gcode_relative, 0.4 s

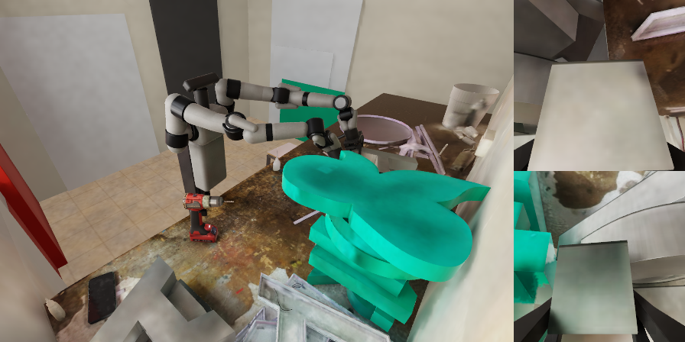R 646 94 237, 59 5 -80, -8 100 1, 49. L 622 314 226, 46 9 -88, -14 99 3, 49. Camera 793 -752 804, -47 68 -56, 83 56 0

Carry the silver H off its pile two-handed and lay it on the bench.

T1 G91 G1 X1.3 Y0.1 Z2.3 A0.6 B-0.4 C0.0 S5.8
T2 G91 G1 X0.2 Y-1.3 Z-0.2 A0.0 B0.0 C0.0 S6.7
